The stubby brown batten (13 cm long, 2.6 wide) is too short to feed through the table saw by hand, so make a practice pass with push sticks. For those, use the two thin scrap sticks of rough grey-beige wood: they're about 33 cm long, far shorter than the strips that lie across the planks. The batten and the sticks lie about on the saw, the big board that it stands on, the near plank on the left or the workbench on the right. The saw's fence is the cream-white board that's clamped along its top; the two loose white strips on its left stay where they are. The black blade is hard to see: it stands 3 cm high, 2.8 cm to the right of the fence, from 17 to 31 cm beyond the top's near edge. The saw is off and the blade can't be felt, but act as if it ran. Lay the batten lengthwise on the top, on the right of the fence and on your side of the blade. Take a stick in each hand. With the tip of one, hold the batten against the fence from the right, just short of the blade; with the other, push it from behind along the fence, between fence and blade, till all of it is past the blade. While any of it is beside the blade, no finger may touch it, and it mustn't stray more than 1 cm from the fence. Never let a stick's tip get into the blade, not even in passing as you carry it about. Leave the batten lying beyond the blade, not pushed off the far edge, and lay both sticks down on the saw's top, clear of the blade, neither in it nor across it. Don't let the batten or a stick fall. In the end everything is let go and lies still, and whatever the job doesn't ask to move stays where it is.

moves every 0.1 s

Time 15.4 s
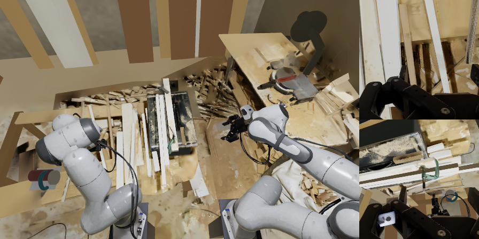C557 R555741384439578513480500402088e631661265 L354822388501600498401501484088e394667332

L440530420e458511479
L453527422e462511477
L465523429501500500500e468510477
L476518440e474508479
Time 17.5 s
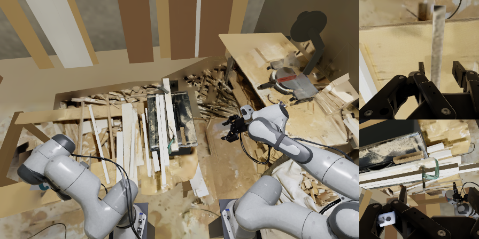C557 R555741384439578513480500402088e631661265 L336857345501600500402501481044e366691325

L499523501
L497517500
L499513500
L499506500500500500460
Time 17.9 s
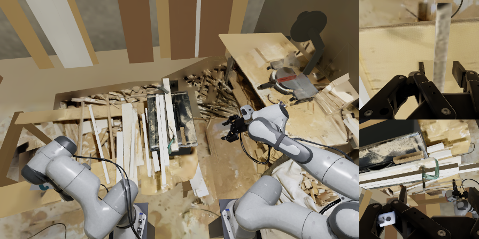C557 R555741384439578513480500402088e631661265 L336864345501600500402501481043e365697326

L499502500500500500460
L499499500500500500460
L499499500500500500468
L500499500500500500477
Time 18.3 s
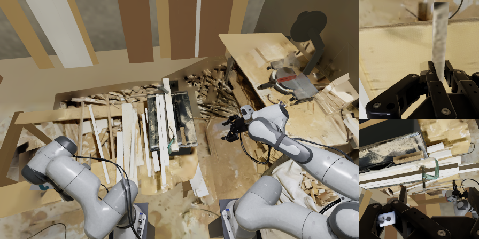C557 R555741384439578513480500402088e631661265 L336864345501600500402501481017e365697326

L500500500500500500483
L500500500500500500483
L500500500500500500483
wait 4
L500487500
L500474500
L503462500500501499490
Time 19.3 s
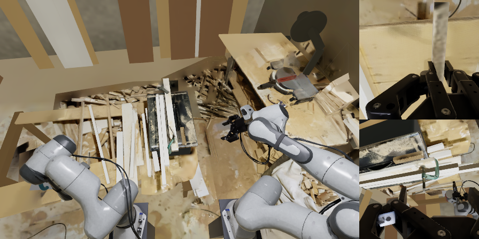C557 R555741384439578513480500402088e631661265 L336857345501600500402501481017e366692325

L506461500500503499490
L508471500500510500490
L509480500500516500490
L509485500500518500490
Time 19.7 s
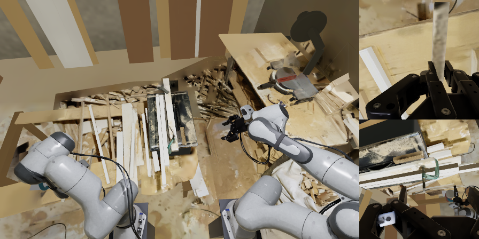C557 R555741384439578513480500402088e631661265 L339846346501600500400501498017e371680322

L508484500500518500490
L509482499500518500490
L510483499500518500490
L511484500500518500490
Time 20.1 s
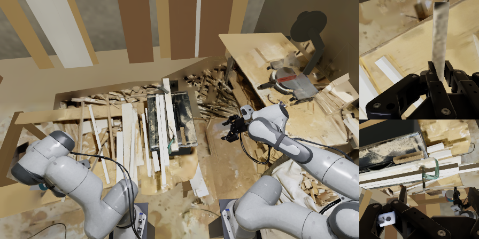C557 R555741384439578513480500402088e631661265 L342839346501600499403501525017e374674320

L512485501500518500490
L513485501500518500490
L513485501500518500490
L514486501500518500490
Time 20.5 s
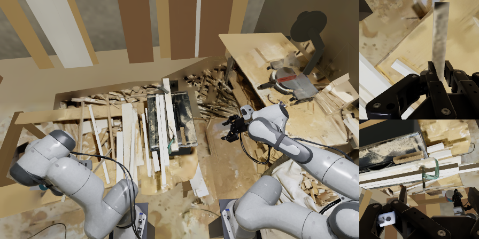C557 R555741384439578513480500402088e631661265 L347833347501600499413501550017e378668317

L515486501500518500490
L515488502500518500490
L514489501500518500490
L513490501500518500490
